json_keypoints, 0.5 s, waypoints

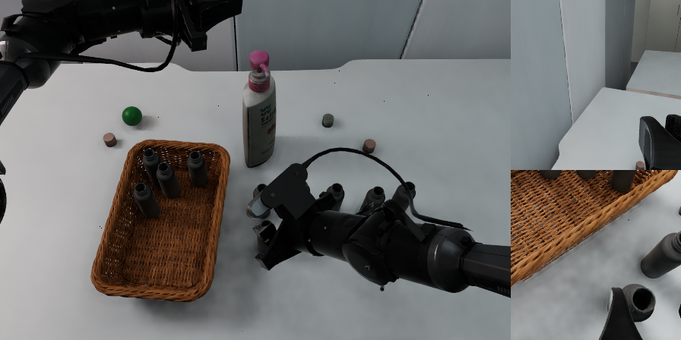R 285 -16 117, 48 50 -72, 71 -70 0, 41. L 487 39 363, 41 -90 -16, -91 -41 0, 9. Camera 3 2 696, 55 1 -84, 0 -100 -1
{"right": {"points": [226.9, -75.7, 203.0, 263.2, 5.4, 116.8, 306.7, -37.2, 116.5]}, "left": {"points": [438.4, 146.7, 382.2, 473.9, 32.8, 362.9, 500.2, 44.6, 363.0]}}

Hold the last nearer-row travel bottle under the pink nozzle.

{"right": {"points": [212.4, -90.2, 204.6, 249.8, -8.4, 119.5, 293.0, -51.2, 119.1]}, "left": {"points": [438.4, 146.7, 382.2, 474.0, 32.8, 362.8, 500.1, 44.6, 362.8]}}
